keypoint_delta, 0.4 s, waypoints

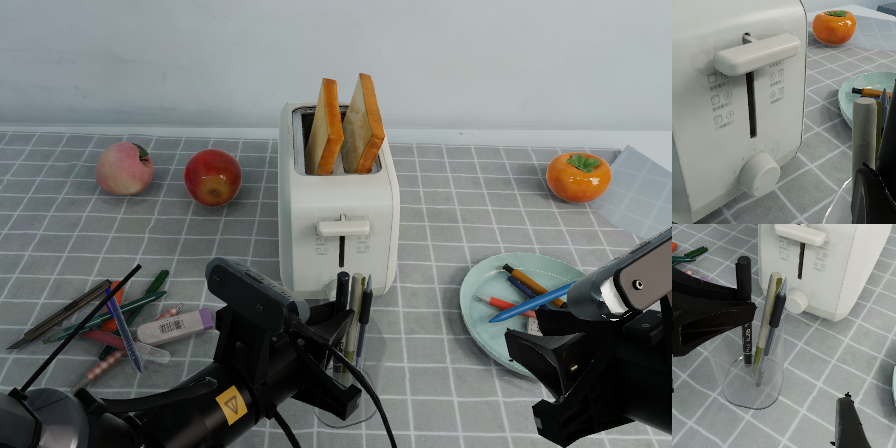R 156 330 247, -45 55 71, 84 -2 55, 27. L 10 408 321, 62 23 75, 78 -5 -62, 9. Camera 525, 2 67 74, 100 -3 0

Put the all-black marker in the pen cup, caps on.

R500500500496500498504500503 L499504498493502505501501498
